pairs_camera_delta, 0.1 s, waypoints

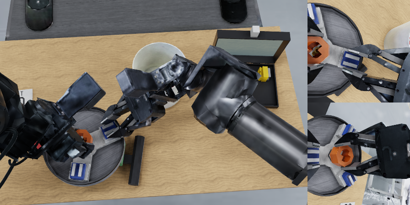R -91 53 790, -73 55 41, -43 -83 35, 28. L -158 81 773, 22 17 96, 67 68 -28, 44. Camera 895, 0 -39 -92

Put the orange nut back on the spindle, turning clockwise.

R: position x=+0 y=+0 z=+0 rotation rx=+0.0 ry=+0.1 rz=-0.1 grip=-28 | L: position x=+0 y=+3 z=+7 rotation rx=+0.0 ry=+0.8 rz=+0.7 grip=-43
